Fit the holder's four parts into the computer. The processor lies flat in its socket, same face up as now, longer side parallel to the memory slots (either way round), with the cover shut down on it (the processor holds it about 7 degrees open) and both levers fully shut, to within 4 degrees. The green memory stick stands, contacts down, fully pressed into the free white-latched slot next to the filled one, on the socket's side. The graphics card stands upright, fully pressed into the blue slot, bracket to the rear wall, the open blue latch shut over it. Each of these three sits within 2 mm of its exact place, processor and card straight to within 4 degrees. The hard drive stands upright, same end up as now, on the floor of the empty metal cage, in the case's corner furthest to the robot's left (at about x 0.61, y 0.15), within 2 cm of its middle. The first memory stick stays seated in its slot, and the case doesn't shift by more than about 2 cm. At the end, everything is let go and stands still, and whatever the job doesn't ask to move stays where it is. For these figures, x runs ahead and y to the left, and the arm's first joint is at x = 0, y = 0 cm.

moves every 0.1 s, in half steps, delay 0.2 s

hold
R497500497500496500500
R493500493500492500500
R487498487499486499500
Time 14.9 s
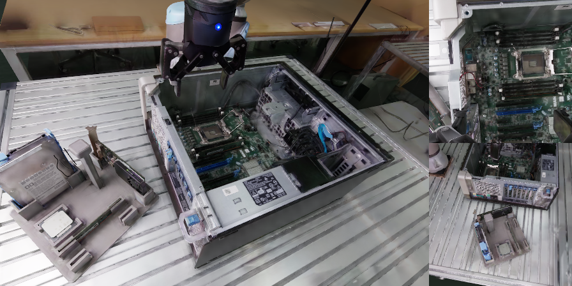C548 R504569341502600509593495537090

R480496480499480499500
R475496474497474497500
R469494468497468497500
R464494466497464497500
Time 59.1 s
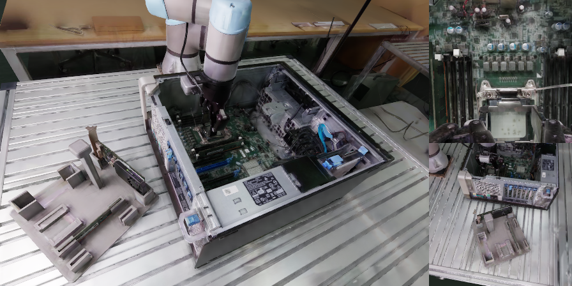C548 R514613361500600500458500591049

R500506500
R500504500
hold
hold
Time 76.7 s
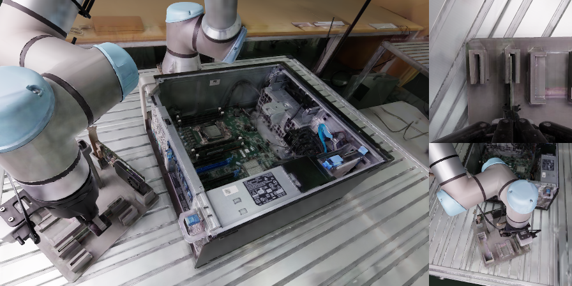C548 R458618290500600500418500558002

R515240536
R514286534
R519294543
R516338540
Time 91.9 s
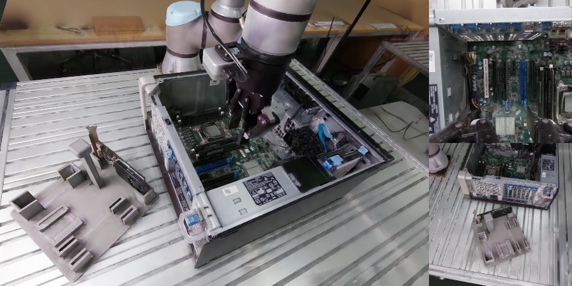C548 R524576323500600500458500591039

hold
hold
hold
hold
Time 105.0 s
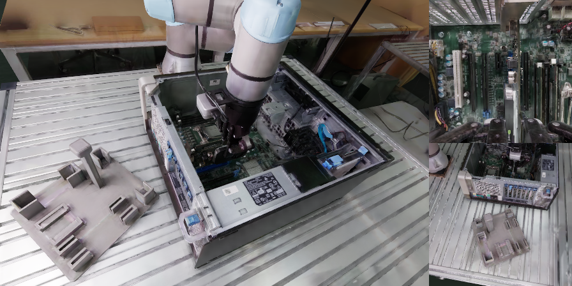C548 R524602332500600501458499591016

R487508496
R489508497
R490508496
R492508497
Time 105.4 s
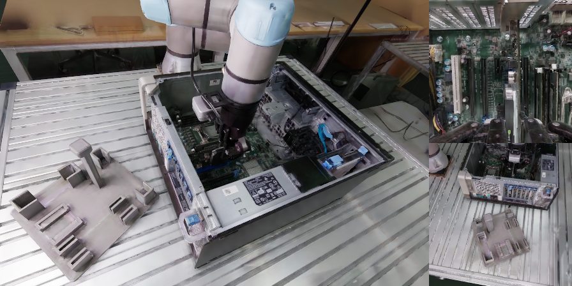C548 R522603331500600501458499591016

R493508498
R496508499
R497508500
R500508500
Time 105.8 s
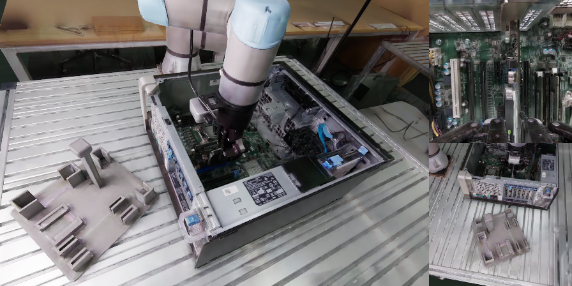C548 R521604331500600501458499591016

R500508500
R500508500
R500508500
R500508500
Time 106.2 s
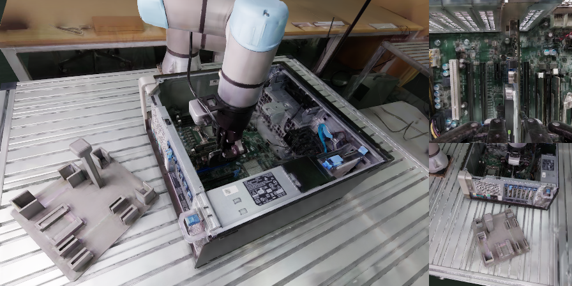C548 R521605331500600501458499591016

R500508500
R501510501
R501510501
R500512503
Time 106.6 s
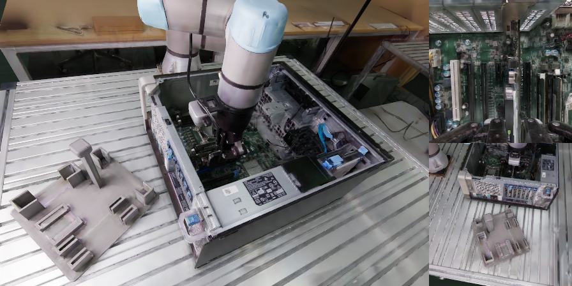C548 R521605330500600500458500591016

R500508503
R499506501
hold
hold
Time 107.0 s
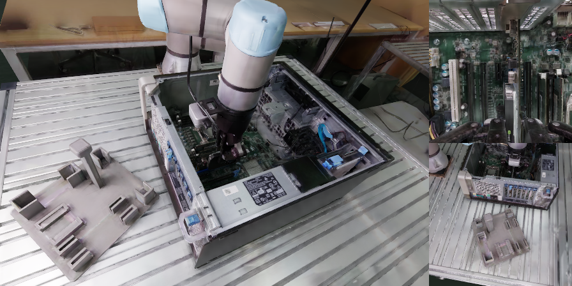C548 R521606331500600501458499591016

hold
R500494500
R500482500
R500476500
R500476500
R501480499
R501486499
R501490499
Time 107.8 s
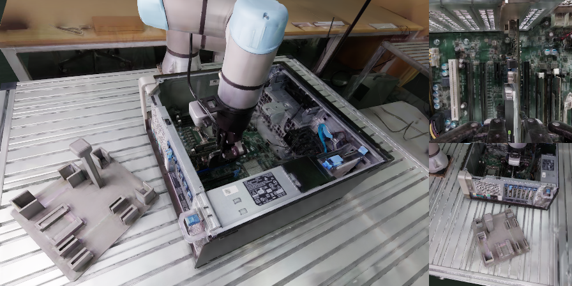C548 R521605331500600501458499591016

R500494497
R500494497
R500496497
hold
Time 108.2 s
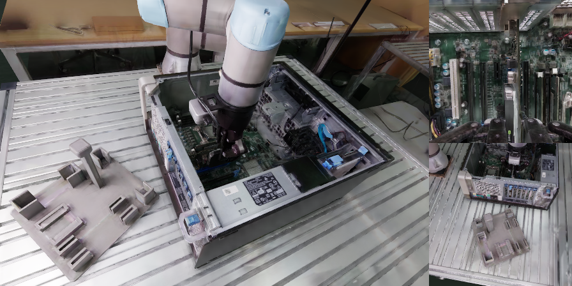C548 R521604331500600501458499591016

hold
hold
hold
hold
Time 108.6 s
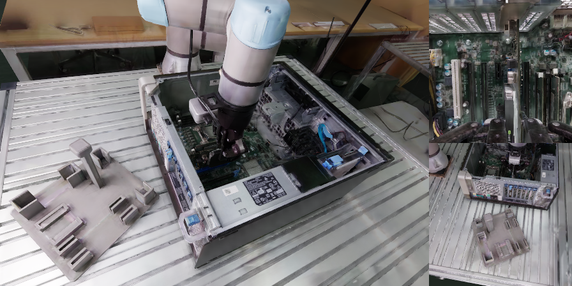C548 R521603331500600501458499591016

R500500503
R501500504506502500490
R501502504
R501504504
R500508503
R500510503
R499510501
R500510500
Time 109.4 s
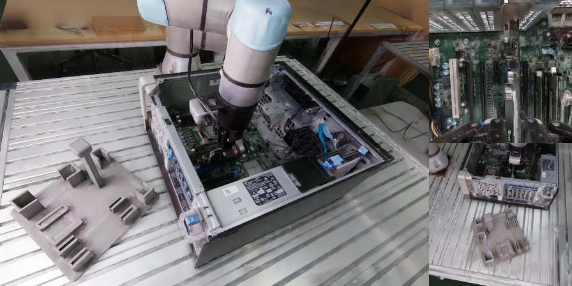C548 R521604331500600503458497591016

R500510500
R499512501
R500510503
R501510501
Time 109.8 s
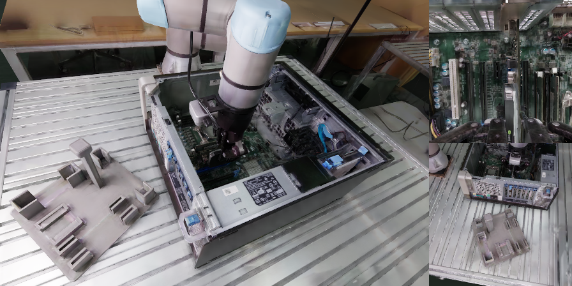C548 R521604331500600503458497591016

R500510500
R500510500
R500508500
R501508501
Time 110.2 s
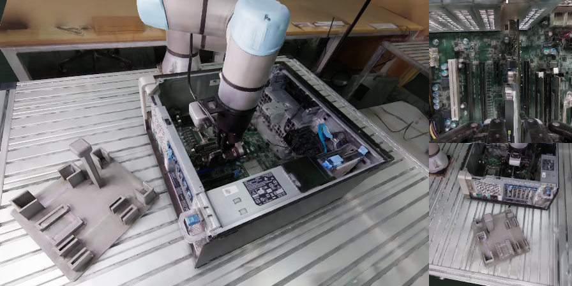C548 R521605331500600503458497591016

R501506501
R501506501
R500504503
hold
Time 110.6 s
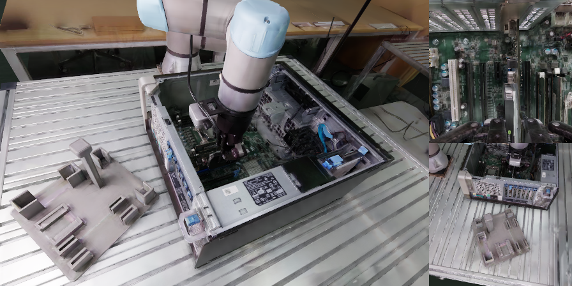C548 R521606331500600503458497591016

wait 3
R500502500
R500504500
R500506500
R500506500
hold
hold
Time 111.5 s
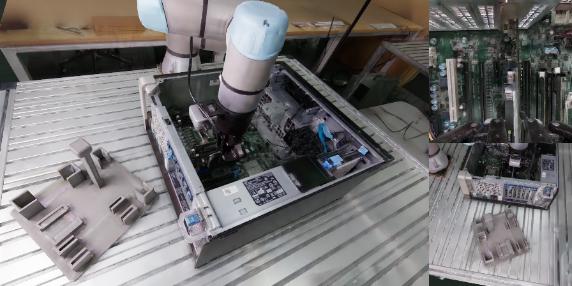C548 R521606331500600503458497591016

hold
hold
R500502500500500500514
R500502500500500500512
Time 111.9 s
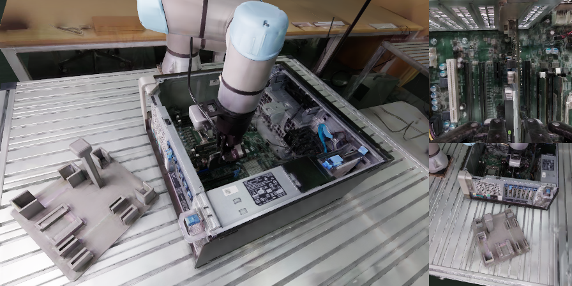C548 R521606331500600503458497591016

R500502500500500500512
R500502500500500500512
R500494500500500500510
R500488497
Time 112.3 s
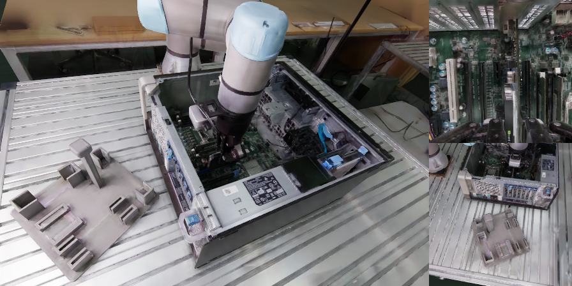C548 R521607331500600503458497591028

R500488497
R500488497
R501490496
R500492497
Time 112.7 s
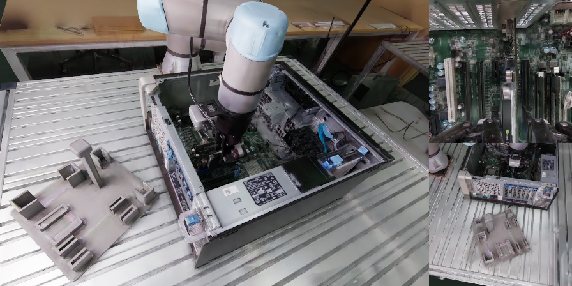C548 R521606331500600504458497591027

R500494497
R500494497
R500496497
R500496497
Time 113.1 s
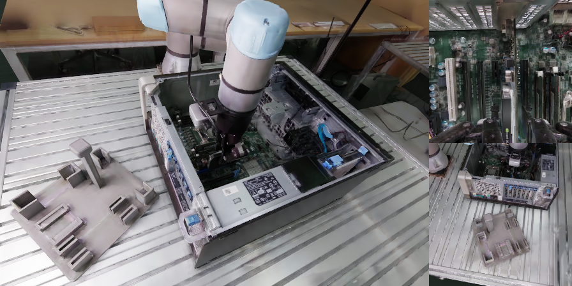C548 R521606331500600504458497591027

hold
hold
hold
hold
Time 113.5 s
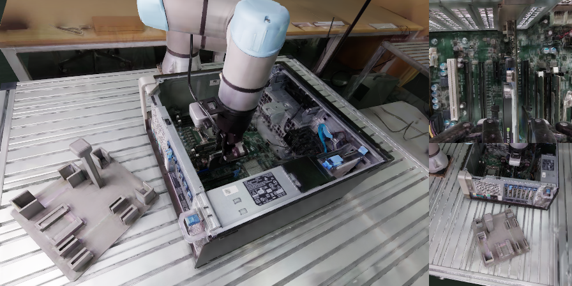C548 R521605331500600503458497591027

hold
R500484500
R500440503
R500382508
R500330520
R500308531
R498328535
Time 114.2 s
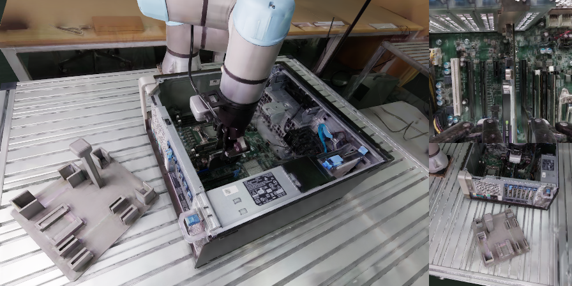C548 R521597331500600503458497591027

R498374530
R498422521
R498458513
R500480506
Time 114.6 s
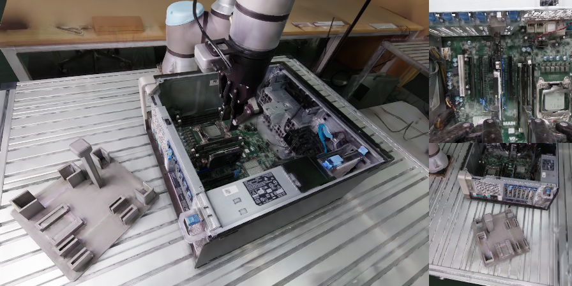C548 R521578335500600503458497591027

R500492503
hold
hold
hold
